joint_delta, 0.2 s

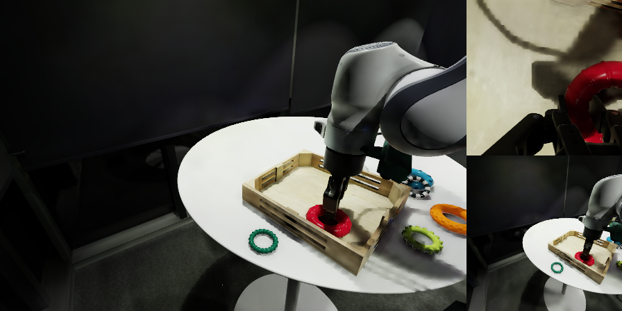R joints -6 22 23 -128 -17 146 5, 523 166 24, 0 1 -100, -42 91 1, 30. Camera 279 551 396, 77 -42 -48, -49 -87 -4

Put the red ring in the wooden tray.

R500500500500500499500474
